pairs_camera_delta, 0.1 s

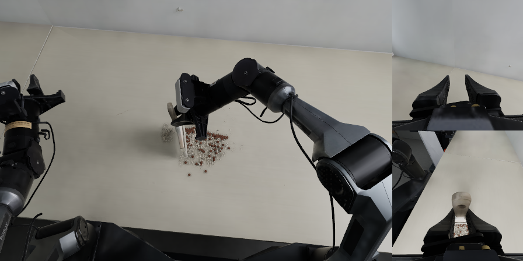R -50 -32 686, -73 35 59, -11 -91 40, 23. L -384 -107 617, -30 -78 55, 95 -28 13, 35. Camera 790, 1 -43 -90

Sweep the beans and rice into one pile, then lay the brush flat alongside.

R: position x=-4 y=-2 z=+1 rotation rx=-0.4 ry=+0.3 rz=+0.8 grip=-23 | L: position x=+0 y=+0 z=+0 grip=+1
